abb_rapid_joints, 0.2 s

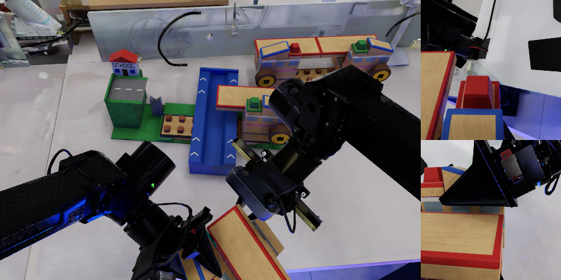R joints 27 97 87 -84 -46 -106, 208 -59 198, -40 61 -68, 77 63 11, 13. L joints -42 90 62 -48 59 134, 131 -7 152, -50 -72 -48, -22 64 -74, 31. Camera -2 0 710, 56 -2 -83, -2 -100 1
T_ROB_R: MoveAbsJ [27.5,96.8,87.3,-83.8,-46.0,-106.2], vmax, fine, tool0;
T_ROB_R: g_MoveTo 13.2;
T_ROB_L: MoveAbsJ [-41.6,90.3,61.6,-48.1,58.9,133.9], vmax, fine, tool0;
T_ROB_L: g_MoveTo 31.2;

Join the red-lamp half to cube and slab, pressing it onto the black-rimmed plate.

T_ROB_R: MoveAbsJ [28.0,96.8,86.3,-81.9,-45.3,-105.7], vmax, fine, tool0;
T_ROB_R: g_MoveTo 0.0;
T_ROB_L: g_MoveTo 0.0;
